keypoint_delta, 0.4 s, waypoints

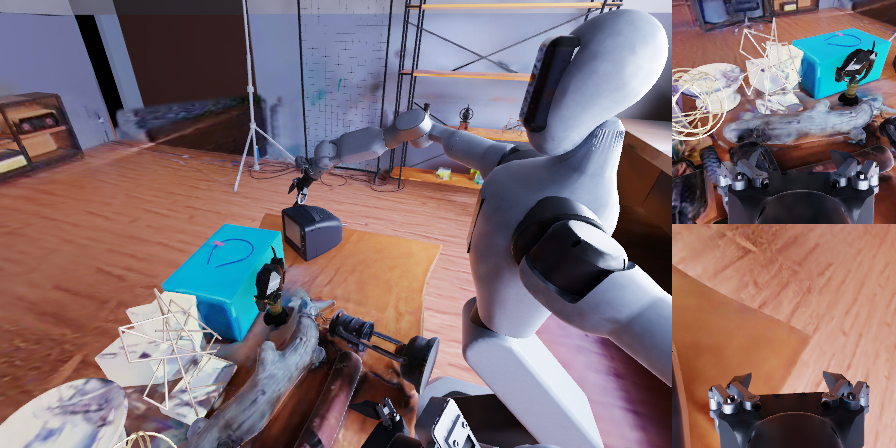R -195 641 1245, -56 80 22, -24 -41 88, 89. L -1 503 241, -62 59 51, 64 0 77, 90. Camera 754, 0 52 85, 100 -1 0

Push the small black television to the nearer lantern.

R509560484503502497501499505
